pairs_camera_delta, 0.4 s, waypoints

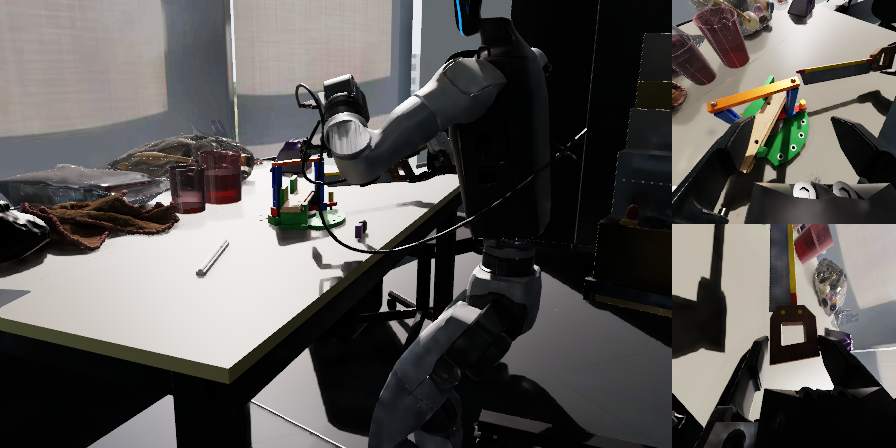R 163 -126 1443, -90 39 20, -30 -88 36, 52. L -18 -123 1187, -23 36 90, 96 -8 28, 81. Camera 312, 0 -97 -26

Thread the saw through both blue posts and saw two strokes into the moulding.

R: position x=+8 y=-20 z=-30 rotation rx=+24.3 ry=-8.5 rz=+14.1 grip=-40 | L: position x=+0 y=+0 z=+0
